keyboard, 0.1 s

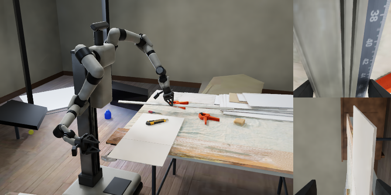R -264 790 1387, 92 0 -38, 1 100 0, 49. L 184 772 1985, 35 93 -5, 18 -1 98, 46. Camera 836, 0 34 94, 100 0 0

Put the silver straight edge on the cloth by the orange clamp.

R> x1 L> f9 w3 x46
